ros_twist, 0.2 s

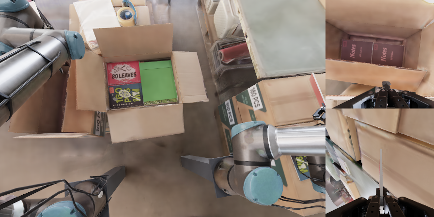R 247 -868 454, 67 -52 -53, -1 70 -71, 6. L 586 360 469, -3 0 -100, 100 1 -3, 0. Camera 168 46 1150, 23 -13 -97, -15 -98 10

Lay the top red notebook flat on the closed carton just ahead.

right_twist: {linear: {x: -0.004, y: 0.003, z: -0.013}, angular: {x: -0.01, y: -0.03, z: 0.01}}
right_gripper: {position: 0.022}
left_twist: {linear: {x: 0.000, y: 0.000, z: 0.000}, angular: {x: 0.00, y: 0.00, z: 0.00}}
left_gripper: {position: 0.000}
